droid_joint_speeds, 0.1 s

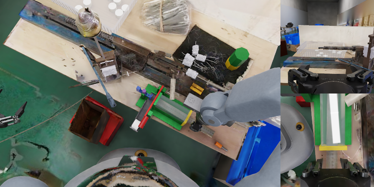R joints -129 -62 44 121 100 -20 15, 274 -222 66, 0 0 -100, 89 -46 0, 44. L joints 92 -78 -89 -101 -21 6 74, 304 457 229, 90 -36 -24, -37 -93 0, 103. Camera 116 -6 1044, 27 2 -96, 7 -100 0

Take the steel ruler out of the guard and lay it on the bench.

[0.00, 0.01, 0.00, 0.00, 0.00, 0.01, -0.01, 0.81, 0.00, 0.00, 0.00, 0.00, 0.00, 0.00, 0.00, 0.00]
